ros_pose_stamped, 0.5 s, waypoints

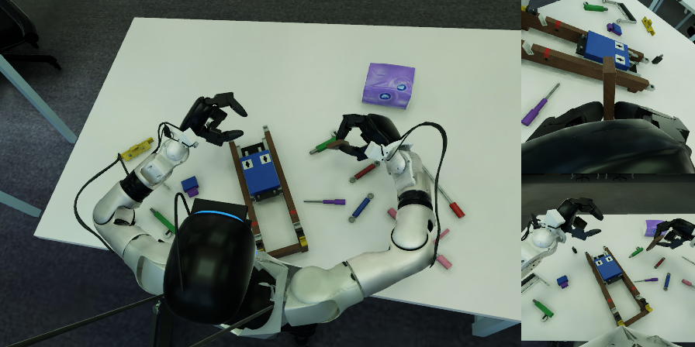R 363 -147 136, -16 83 -53, 81 42 41, 9, tips -27 80 125, -26 96 121, -56 44 53. L 329 61 232, 1 -96 -26, 79 -15 59, 28, tips 24 65 122, 29 105 124, 53 40 49. Camera -98 -164 902, 42 21 -88, 20 -97 -14
right_pose: {position: {x: 0.3633, y: -0.1475, z: 0.1363}, orientation: {x: -0.370, y: -0.793, z: -0.391, w: 0.284}}
right_gripper: {position: 0.0088}
right_thumb: {thumb_x: -0.0267, thumb_y: 0.0795, thumb_z: 0.1254}
right_index: {index_x: -0.0262, index_y: 0.0955, index_z: 0.1209}
right_middle: {middle_x: -0.0561, middle_y: 0.0439, middle_z: 0.0532}
left_pose: {position: {x: 0.3294, y: 0.0614, z: 0.2317}, orientation: {x: 0.712, y: 0.354, z: -0.265, w: 0.546}}
left_gripper: {position: 0.0279}
left_thumb: {thumb_x: 0.0237, thumb_y: 0.0651, thumb_z: 0.1222}
left_index: {index_x: 0.0288, index_y: 0.1048, index_z: 0.1239}
left_middle: {middle_x: 0.0527, middle_y: 0.0403, middle_z: 0.0487}

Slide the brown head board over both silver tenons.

right_pose: {position: {x: 0.3288, y: -0.0531, z: 0.2136}, orientation: {x: -0.215, y: -0.595, z: -0.669, w: 0.391}}
right_gripper: {position: 0.0000}
right_index: {index_x: -0.0263, index_y: 0.0957, index_z: 0.1210}
left_pose: {position: {x: 0.3299, y: 0.0509, z: 0.2381}, orientation: {x: 0.709, y: 0.332, z: -0.265, w: 0.563}}
left_gripper: {position: 0.0243}
left_thumb: {thumb_x: 0.0238, thumb_y: 0.0646, thumb_z: 0.1223}
left_index: {index_x: 0.0290, index_y: 0.1053, index_z: 0.1240}
